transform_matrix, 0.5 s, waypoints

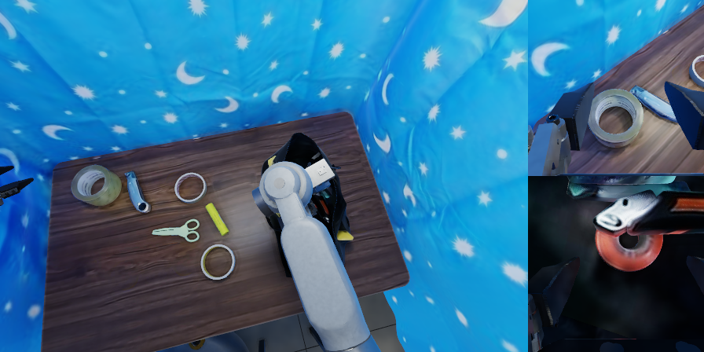R 660 -366 58, 23 -24 -94, -83 -55 -7, 86. L 590 272 267, 72 -31 -62, -39 -92 0, 60. Camera 454 -267 758, 34 3 -94, 9 -100 0
right matrix: 0.502 -0.833 0.230 0.660 -0.802 -0.549 -0.236 -0.366 0.323 -0.066 -0.944 0.058; gripper: 0.086
left matrix: 0.568 -0.392 0.724 0.590 -0.239 -0.920 -0.311 0.272 0.788 0.004 -0.616 0.267; gripper: 0.060

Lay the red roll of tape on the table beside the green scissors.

right matrix: 0.505 -0.835 0.217 0.666 -0.794 -0.548 -0.263 -0.368 0.339 -0.039 -0.940 0.017
left matrix: 0.568 -0.391 0.724 0.590 -0.239 -0.920 -0.310 0.272 0.788 0.003 -0.616 0.267
